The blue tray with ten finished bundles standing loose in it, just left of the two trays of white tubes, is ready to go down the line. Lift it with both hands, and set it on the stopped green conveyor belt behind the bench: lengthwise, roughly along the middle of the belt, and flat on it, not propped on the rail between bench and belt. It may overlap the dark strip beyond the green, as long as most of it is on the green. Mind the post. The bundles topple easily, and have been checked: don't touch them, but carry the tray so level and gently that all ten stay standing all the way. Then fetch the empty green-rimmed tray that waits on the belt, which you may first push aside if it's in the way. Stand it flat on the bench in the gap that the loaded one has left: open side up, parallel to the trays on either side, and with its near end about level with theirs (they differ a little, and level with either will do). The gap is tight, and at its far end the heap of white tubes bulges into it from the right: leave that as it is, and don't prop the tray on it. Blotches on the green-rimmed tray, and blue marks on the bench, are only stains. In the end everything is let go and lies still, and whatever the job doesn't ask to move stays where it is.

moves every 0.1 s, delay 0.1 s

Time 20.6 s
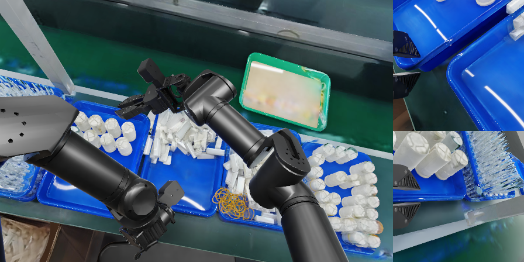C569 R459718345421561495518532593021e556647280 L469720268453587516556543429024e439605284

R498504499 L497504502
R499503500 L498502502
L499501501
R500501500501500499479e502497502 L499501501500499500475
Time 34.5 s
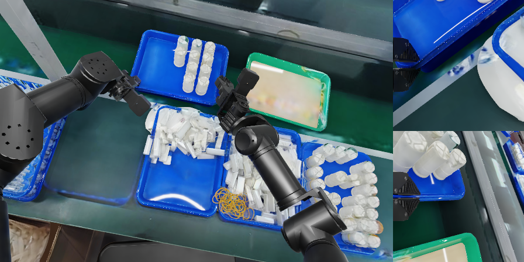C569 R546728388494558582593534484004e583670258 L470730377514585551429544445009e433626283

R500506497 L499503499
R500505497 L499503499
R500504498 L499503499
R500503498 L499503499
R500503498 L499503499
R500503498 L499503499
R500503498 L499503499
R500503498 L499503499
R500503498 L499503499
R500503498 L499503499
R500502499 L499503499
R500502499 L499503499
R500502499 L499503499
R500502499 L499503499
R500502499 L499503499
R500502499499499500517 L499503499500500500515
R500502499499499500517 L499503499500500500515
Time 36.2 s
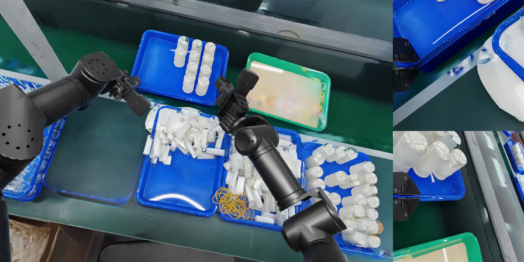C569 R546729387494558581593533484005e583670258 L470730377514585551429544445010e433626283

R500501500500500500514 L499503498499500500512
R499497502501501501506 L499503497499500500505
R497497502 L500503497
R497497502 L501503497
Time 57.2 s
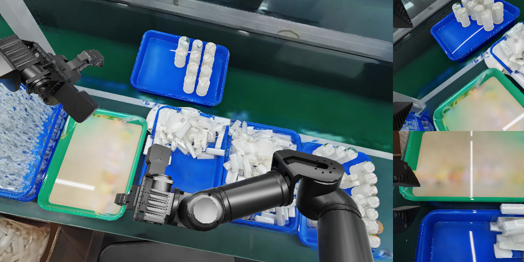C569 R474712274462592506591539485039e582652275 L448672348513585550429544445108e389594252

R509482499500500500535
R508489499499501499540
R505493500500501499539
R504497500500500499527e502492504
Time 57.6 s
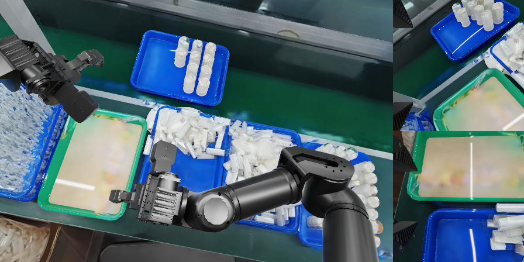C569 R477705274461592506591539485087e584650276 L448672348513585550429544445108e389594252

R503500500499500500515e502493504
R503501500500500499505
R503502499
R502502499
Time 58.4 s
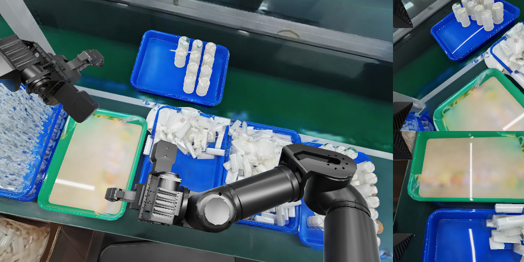C569 R477704274461592506591539485108e584648278 L448672348513585550429544445108e389594252

R503502500
R502501499
R502501499
R502502500
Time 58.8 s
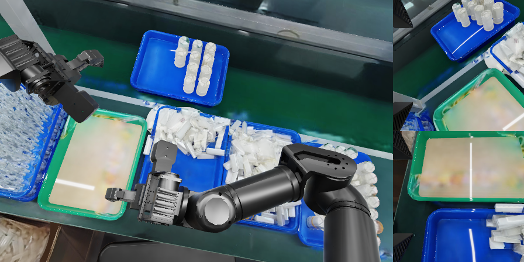C569 R477704274461592506591539485108e584648278 L448672348513585550429544445108e389594252

R503502500
R502501499
R502501499
R502501499
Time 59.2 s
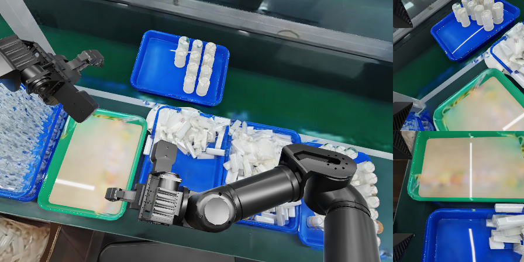C569 R477705274461592506591539485108e584648278 L448672348513585550429544445108e389594252

R503502500
R503502500
R502501499
R502501499
R502501499
R502501499
done
